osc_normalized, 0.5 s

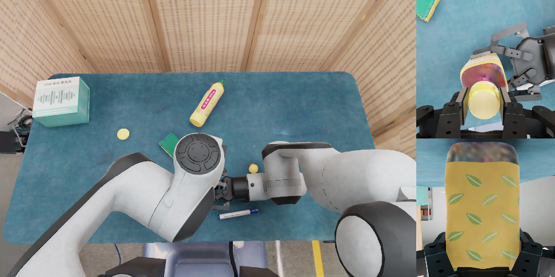R 349 22 87, -13 98 -14, -99 -13 0, 58. L 350 18 216, 2 1 -100, -14 -99 -1, 31. Camera 242 -6 876, 35 3 -94, 8 -100 0

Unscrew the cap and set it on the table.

[-0.007, -0.002, 0.001, -0.002, 0.005, 0.000, 0.57, 0.000, -0.003, 0.017, 0.001, 0.010, -0.003, 1.00]
